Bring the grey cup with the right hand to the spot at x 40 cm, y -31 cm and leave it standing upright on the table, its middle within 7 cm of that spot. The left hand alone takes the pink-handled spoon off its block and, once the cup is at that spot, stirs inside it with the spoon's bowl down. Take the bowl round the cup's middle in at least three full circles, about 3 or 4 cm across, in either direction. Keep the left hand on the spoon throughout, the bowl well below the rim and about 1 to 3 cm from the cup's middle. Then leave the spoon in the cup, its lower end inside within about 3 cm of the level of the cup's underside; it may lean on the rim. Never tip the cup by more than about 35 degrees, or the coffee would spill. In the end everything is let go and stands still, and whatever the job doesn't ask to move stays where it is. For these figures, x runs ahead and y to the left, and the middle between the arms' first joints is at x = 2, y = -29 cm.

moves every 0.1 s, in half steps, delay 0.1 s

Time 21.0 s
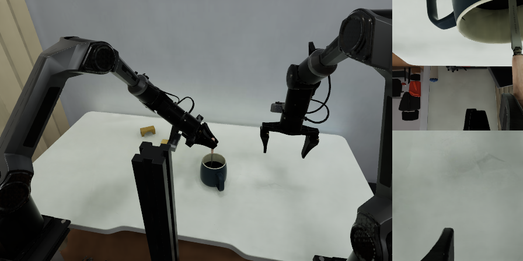C535 R568618387499600497597500476099 L521619400578560482521502598011

hold
L524498485
L548496473
L544496494
L529496525
L497496545
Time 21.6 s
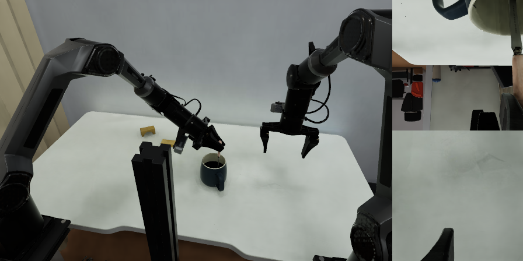C535 R568618387499600497597500476099 L526620397578560482522502598011

L471496548
L450496526
L442496507
L449496477
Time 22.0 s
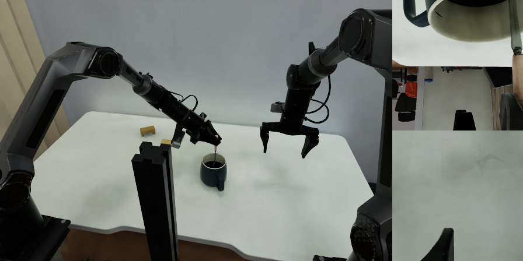C535 R568618387499600497597500476099 L523620405578560484519502598011

L460490459500506498500
L486482450501506496500
L509480449501502496500
L533480461
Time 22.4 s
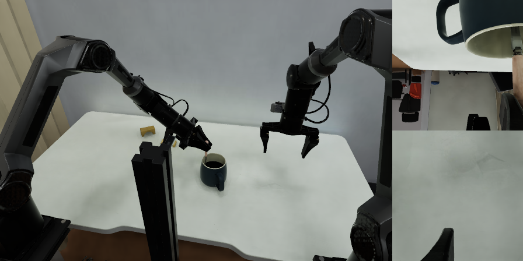C535 R568618387499600497597500476099 L516621399577561481520504598011

L552484472
L555484500
L555484520
L537488544
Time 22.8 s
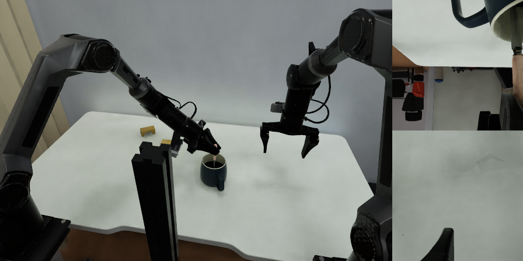C535 R568618387499600497597500476099 L522620394578560481522503598011

L518498552
L489502549
L468500543
L450496524
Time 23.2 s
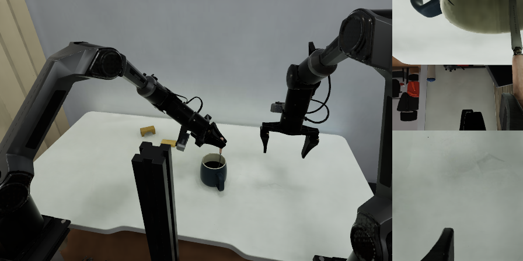C535 R568618387499600497597500476099 L527620402578560483520501598011

L442496505
L449494479
L460488459502506498500
L488482449501506496500
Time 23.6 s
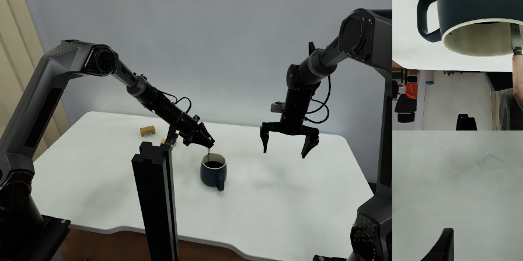C535 R568618387499600497597500476099 L518622403577561483519503598011

L509480449
L533482461
L550484472
L555484500
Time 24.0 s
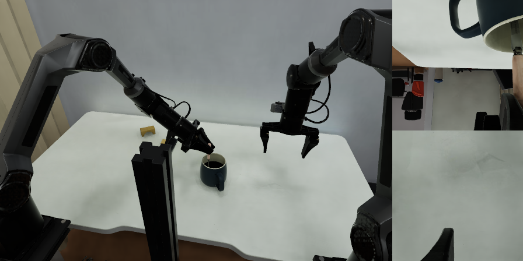C535 R568618387499600497597500476099 L518621395578560481521504598011

L555484520
L539488543
L518498552
L489502549
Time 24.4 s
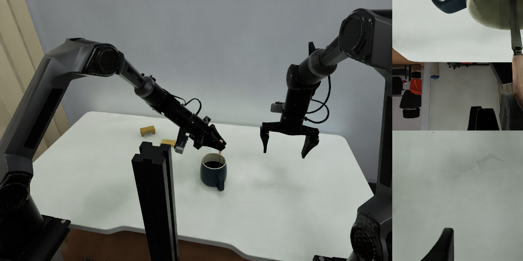C535 R568618387499600497597500476099 L527619398579559482521501598011

L467500541
L450496524
L442494507
L449494479
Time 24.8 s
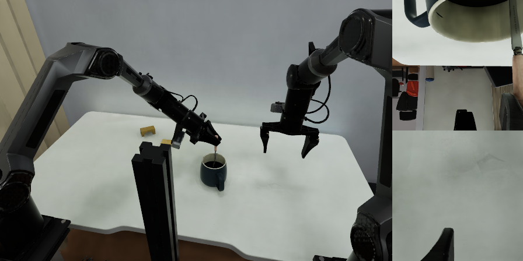C535 R568618387499600497597500476099 L523620405578560483519502598011

L460490459
L486484450
L509482449
L534482463
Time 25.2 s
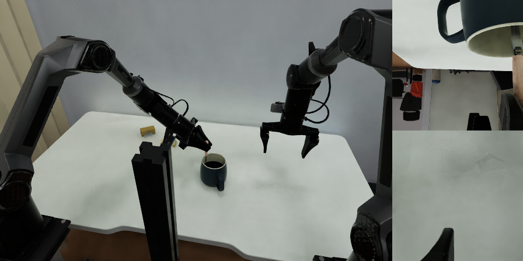C535 R568618387499600497597500476099 L516621398577560481521504598011

L550484474
L555484498
L555484520
L539488543
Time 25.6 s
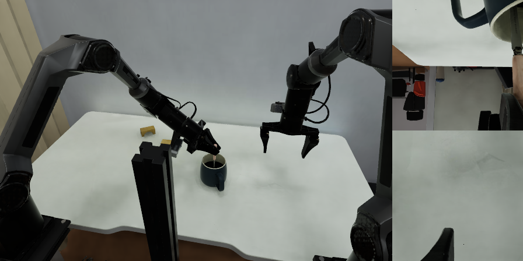C535 R568618387499600497597500476099 L524620394578560481522502597011

L518496552
L489500547
L467500541
L450498524
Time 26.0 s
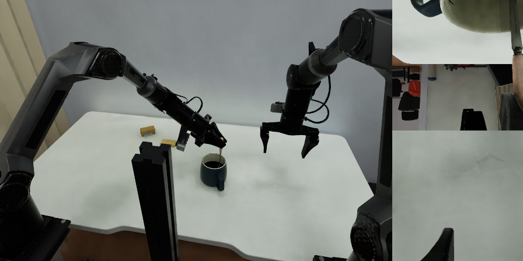C535 R568618387499600497597500476099 L527620402578560483521501598011

L442496507
L468498490504504509500
L496494480509504517500
L524492475515504528500
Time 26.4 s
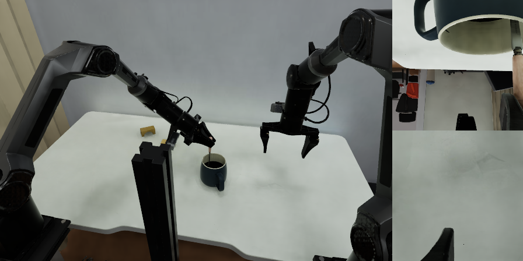C535 R568618387499600497597500476099 L520622404577562483520503598011

L537498472519502535500
L539504472520500539500
L537504481521500537500
L529496492517500527500
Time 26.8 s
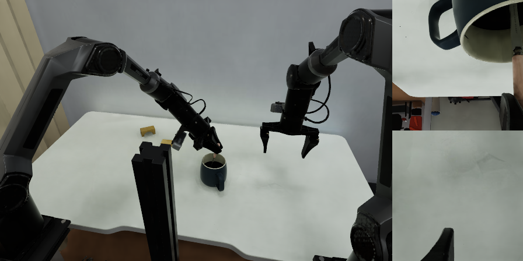C535 R568618387499600497597500476099 L525624398563577486522499597011

L522496500517498523500
L519496502514498520500
L519498502514498518500
L516500501513498514500
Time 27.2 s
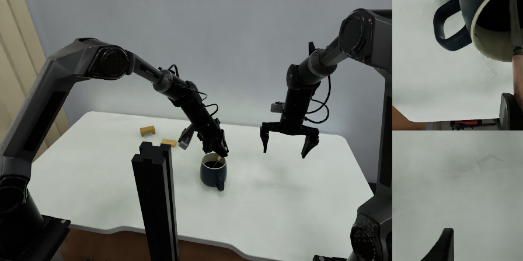C535 R568618387499600497597500476099 L529624395551585491524496597011

L511504502510498510500
L511506502508500511500
L513506504509500513500
L515504501509500513500
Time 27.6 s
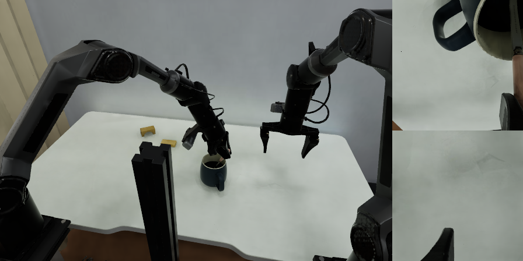C535 R568618387499600497597500476099 L530626394546588494524494597011

L508502500508500509500
L502500502505500505500
hold
L501496504
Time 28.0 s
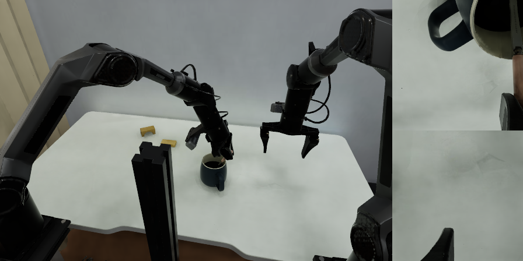C535 R568618387499600497597500476099 L532626394542591498524492597011

L500496502
L500496502
L501496504
L503496504
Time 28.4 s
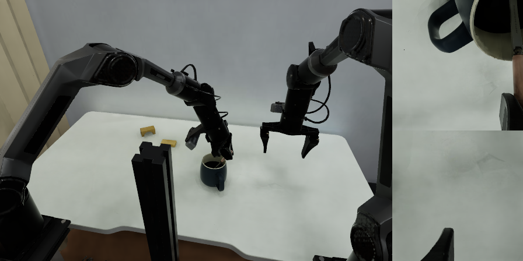C535 R568618387499600497597500476099 L532627395541591498524491597011

L502496502
hold
hold
hold
L500500498498500500529
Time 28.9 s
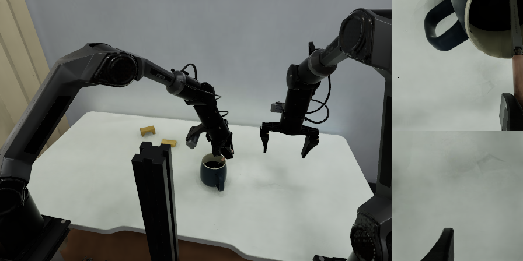C535 R568618387499600497597500476099 L532626395542591499524490597011

L500500498498500500529
L498500500500500500518
L498502500
hold
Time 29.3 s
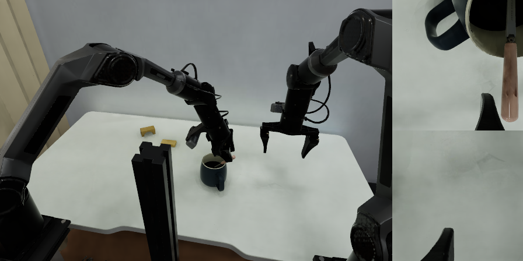C535 R568618387499600497597500476099 L532626395542591498524491597038

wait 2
L485476499
L471452495
L449422489
L432402487
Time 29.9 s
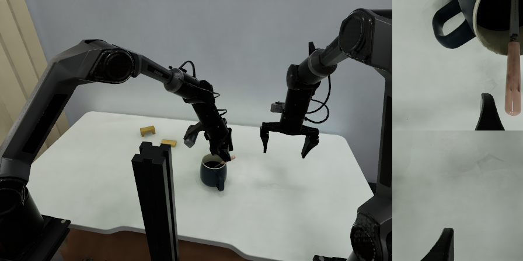C535 R568618387499600497597500476099 L531624394541591498524491597038

L416402475
L406410465
L432442472
L465472486
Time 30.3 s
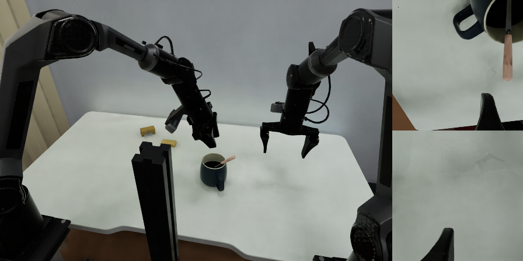C535 R568618387499600497597500476099 L517607390542591499523491597038

L489490496
L494496499
L496496499
L496494501
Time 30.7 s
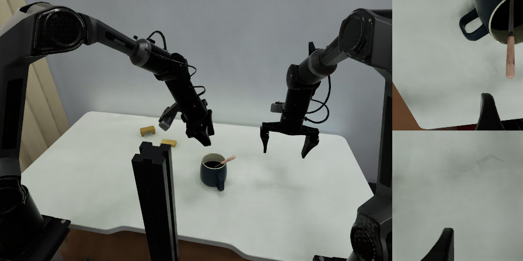C535 R568618387499600497597500476099 L515605388541591499524490597038

L496494501
L498496500
hold
hold
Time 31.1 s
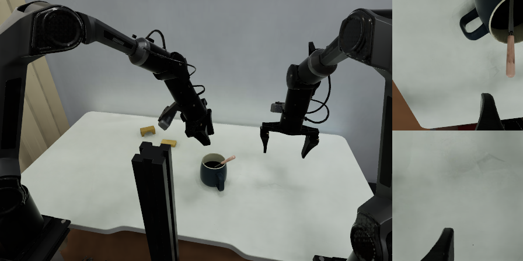C535 R568618387499600497597500476099 L515605388542591499524490597038

hold
hold
hold
hold
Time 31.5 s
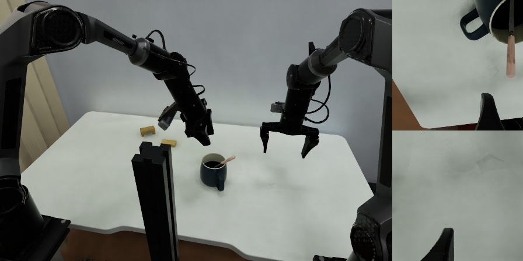C535 R568618387499600497597500476099 L515605388542591499524490597038

hold
hold
hold
hold
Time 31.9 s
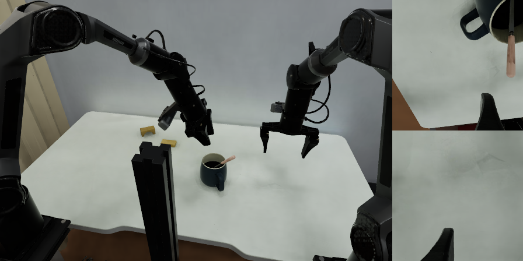C535 R568618387499600497597500476099 L515605388542591499524490597038

hold
hold
hold
hold
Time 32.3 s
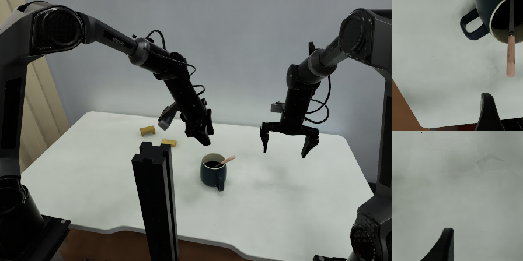C535 R568618387499600497597500476099 L515605388542591499524490597038

done
